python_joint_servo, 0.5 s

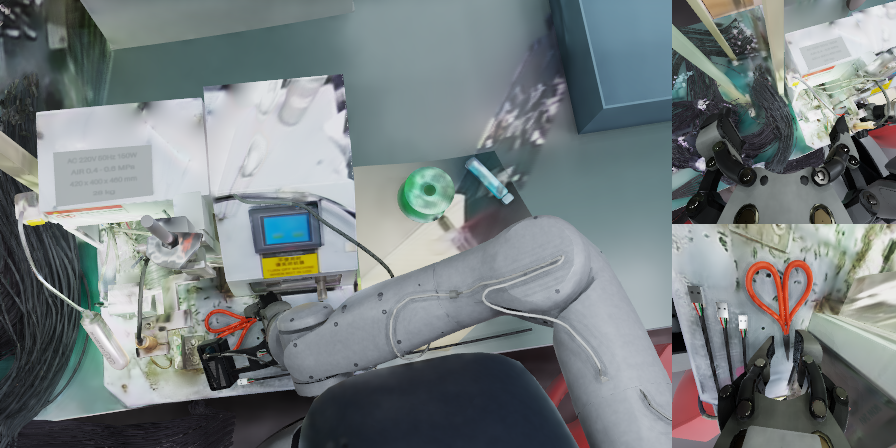R joints -10 -93 -34 -85 -34 11 46, 301 131 16, 26 31 -92, 94 15 32, 25. L joints 103 -53 -146 -119 11 -32 -79, 354 454 360, 76 -31 -57, -37 -93 1, 121. Camera 186 39 1286, 19 -3 -98, -16 -99 0
right.servo_j([-0.176, -1.628, -0.597, -1.487, -0.598, 0.193, 0.800])
right.gripper.move(0.025)
left.servo_j([1.789, -0.933, -2.540, -2.082, 0.192, -0.564, -1.376])
left.gripper.move(0.121)

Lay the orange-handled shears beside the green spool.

right.servo_j([-0.183, -1.630, -0.602, -1.478, -0.600, 0.190, 0.792])
right.gripper.move(0.005)
